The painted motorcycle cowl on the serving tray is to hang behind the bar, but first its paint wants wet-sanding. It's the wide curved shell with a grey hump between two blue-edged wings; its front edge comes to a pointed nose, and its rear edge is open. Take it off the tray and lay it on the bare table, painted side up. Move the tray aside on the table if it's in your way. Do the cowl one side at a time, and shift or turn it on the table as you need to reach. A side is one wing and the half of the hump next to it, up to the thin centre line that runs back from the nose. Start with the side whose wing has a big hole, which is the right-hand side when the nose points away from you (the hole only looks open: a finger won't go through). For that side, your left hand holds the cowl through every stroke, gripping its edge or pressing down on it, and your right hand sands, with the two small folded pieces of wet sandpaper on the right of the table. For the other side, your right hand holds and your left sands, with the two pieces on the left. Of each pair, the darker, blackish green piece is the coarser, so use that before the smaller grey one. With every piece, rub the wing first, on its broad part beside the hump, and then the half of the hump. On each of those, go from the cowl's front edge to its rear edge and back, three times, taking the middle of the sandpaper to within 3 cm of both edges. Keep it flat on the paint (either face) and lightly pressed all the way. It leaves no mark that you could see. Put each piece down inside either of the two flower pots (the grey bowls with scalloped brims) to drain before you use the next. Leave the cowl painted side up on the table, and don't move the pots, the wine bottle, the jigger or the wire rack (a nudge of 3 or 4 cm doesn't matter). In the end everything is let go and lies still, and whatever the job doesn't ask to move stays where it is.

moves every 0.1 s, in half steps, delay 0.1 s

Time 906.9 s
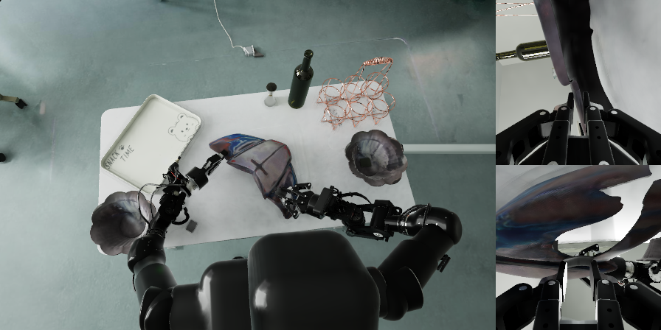C572 R532772308420546540452493412027e625701268 L482775346564521574524403506014e432727248

L501520490498502506490
L503520490496502506490
L503520490496502506490
L501520490496502506490
R504500504502504498490 L501520490496502506490
R507500509504510494490 L501520490496502506490
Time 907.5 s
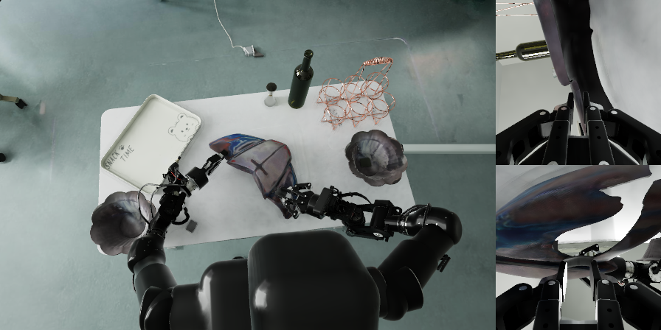C572 R532772308421546540452494412027e625701268 L482775346564521574524403506014e432727248

R511502513502514498490 L501520490498502506490
R513504515498512504490 L501520490498502506490
R514504519496512506490 L503520490496502506490
R518506522496514504490 L503520490496502506490
R518506520498514502490 L501520490496502506490
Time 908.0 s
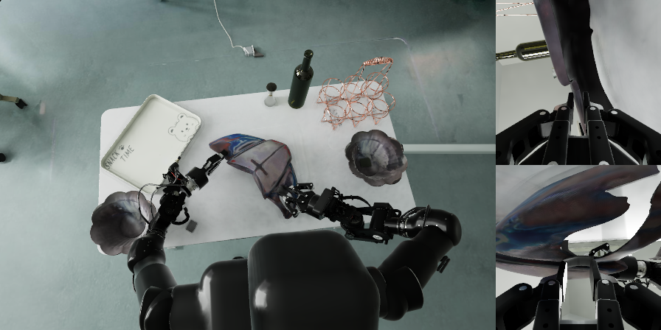C572 R533772310424545546445492417027e625702267 L482775346564521574524403506014e432727248

R518506520498514500490 L501520490496504506490
R518506520498514500490 L501520490498504506490
R520506520498514500490 L501520490498502506490
R500500500500500500490 L501520490496502506490
R500500500500500500490 L503520490496502506490
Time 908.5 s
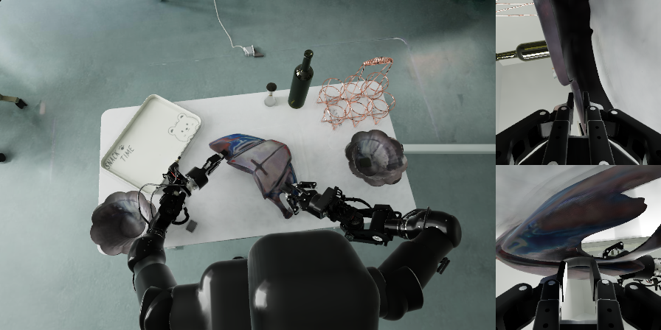C572 R536773313428545552438490422027e625702266 L482775346564521574524403506014e432727249

L503520490496502506490
L501520490496502506490
L501520490496502506490
R500500500498498502490e500500500 L501520490496502506490
R500502500494496505490e500498502 L501520490496502506490
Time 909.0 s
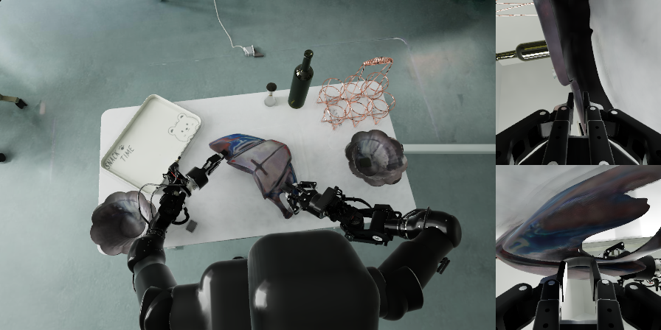C572 R536773313428546552438490422027e625702266 L482775346564521574524403506014e432727248

R500502500493494507490e500498502 L501520490496502506490
Re500500502 L501520490498502504490
L501520490498502504490
L503520490496502506490
L501520490496504506490
